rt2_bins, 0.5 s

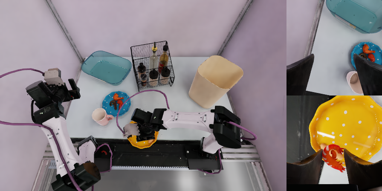R 81 20 72, -11 39 -92, 97 26 -1, 45. L 255 408 274, 89 14 -43, 16 -99 0, 85. Camera -124 8 849, 51 3 -86, 1 -100 -3

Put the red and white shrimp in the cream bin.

0 170 78 179 146 114 57 255 128 128 128 128 128 128 0
